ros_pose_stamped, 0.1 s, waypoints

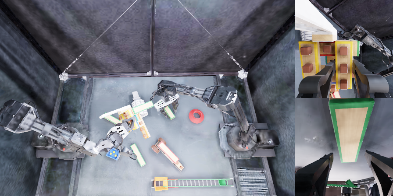R 160 -102 16, -43 -25 -87, 50 -87 0, 55. L 55 105 246, 68 -58 -44, 3 -58 81, 31. Camera -188 18 1056, 40 2 -92, 0 -100 -2
right_pose: {position: {x: 0.1603, y: -0.1022, z: 0.0160}, orientation: {x: 0.934, y: 0.250, z: -0.246, w: 0.066}}
right_gripper: {position: 0.0547}
left_pose: {position: {x: 0.0549, y: 0.1045, z: 0.2457}, orientation: {x: 0.831, y: 0.179, z: 0.318, w: 0.420}}
left_gripper: {position: 0.0310}

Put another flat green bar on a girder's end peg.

right_pose: {position: {x: 0.1598, y: -0.1015, z: 0.0149}, orientation: {x: 0.933, y: 0.249, z: -0.251, w: 0.068}}
right_gripper: {position: 0.0000}
left_pose: {position: {x: 0.0554, y: 0.1039, z: 0.2458}, orientation: {x: 0.831, y: 0.177, z: 0.318, w: 0.420}}
left_gripper: {position: 0.0000}
